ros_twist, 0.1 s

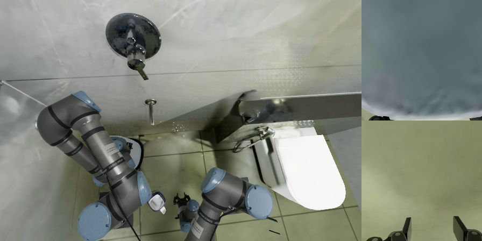R -27 -47 46, 54 0 -84, 0 100 0, 56. L 309 330 268, -1 -1 -100, 96 -28 0, 87. Camera 121 26 1457, 34 -9 -94, -9 -99 6

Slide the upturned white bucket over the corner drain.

right_twist: {linear: {x: 0.000, y: 0.000, z: 0.000}, angular: {x: 0.00, y: 0.00, z: 0.00}}
right_gripper: {position: 0.056}
left_twist: {linear: {x: 0.004, y: 0.008, z: 0.000}, angular: {x: 0.00, y: 0.00, z: 0.00}}
left_gripper: {position: 0.087}
